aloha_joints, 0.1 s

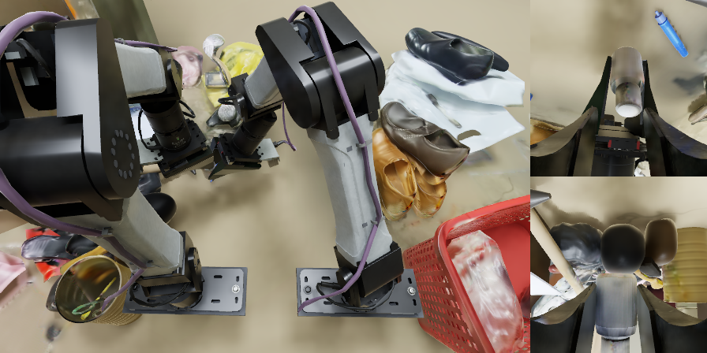R joints 29 128 70 -29 -33 98, 277 140 138, -22 50 -84, -93 -37 2, 33. L joints 7 92 50 -49 0 -115, 265 150 205, -1 0 -100, 85 53 -1, 40. Camera -85 3 743, 49 2 -87, 1 -100 -1
[0.124, 1.597, 0.875, -0.860, -0.001, -2.011, 0.46, 0.498, 2.237, 1.229, -0.503, -0.578, 1.715, 0.38]

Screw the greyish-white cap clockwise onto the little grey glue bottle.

[0.127, 1.644, 0.872, -0.803, 0.002, -2.000, 0.41, 0.499, 2.229, 1.234, -0.514, -0.581, 1.716, 0.00]
